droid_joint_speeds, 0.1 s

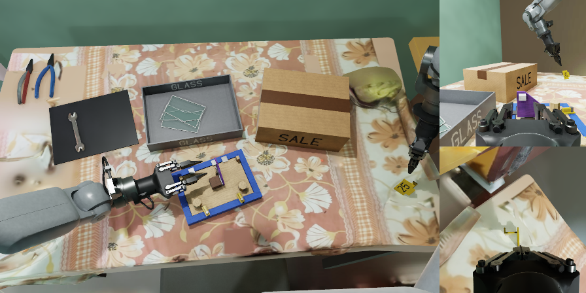R joints 60 61 -159 62 -109 22 80, 399 -491 78, -46 -4 -89, -70 63 34, 0. L joints -30 -32 112 -101 -70 -44 16, 426 66 77, 34 -94 -10, -94 -34 -1, 37. Camera 117 26 916, 41 -1 -91, -4 -100 0

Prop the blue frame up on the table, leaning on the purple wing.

[0.00, 0.00, 0.00, 0.00, 0.00, 0.00, 0.00, 1.00, 0.29, 0.57, -0.44, -0.47, 0.69, 0.52, -0.36, 0.59]
